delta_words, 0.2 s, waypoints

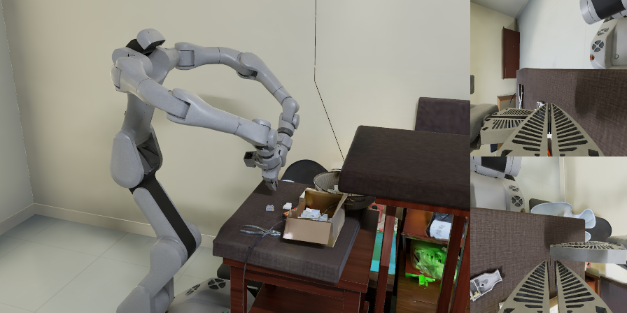R 158 768 1753, 18 80 57, 31 -59 74, 12. L 136 767 1777, -30 59 -75, 17 81 56, 2. Camera 823, 0 34 94, 100 0 0

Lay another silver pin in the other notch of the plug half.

R left 1 tipaway 0 close 9 L right 0 tipaway 0 close 2
